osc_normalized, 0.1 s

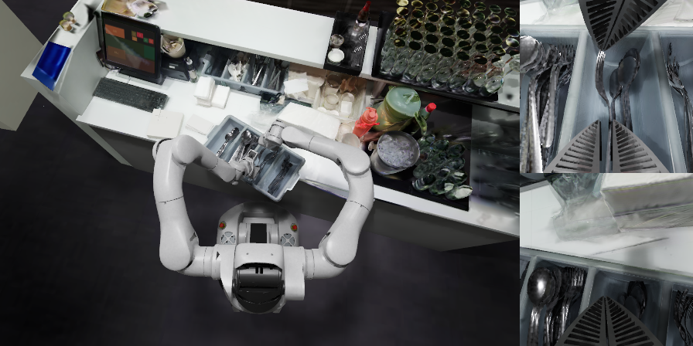R 603 -31 122, 31 10 -94, -33 -92 -21, 0. L 507 23 71, 44 -24 -86, -50 -86 -2, 14. Camera -49 8 1393, 37 -1 -93, 2 -100 1

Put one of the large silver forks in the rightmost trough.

[-0.001, 0.002, -0.003, 0.000, 0.000, 0.000, 1.00, 0.005, -0.014, -0.010, -0.001, -0.001, -0.008, 0.76]
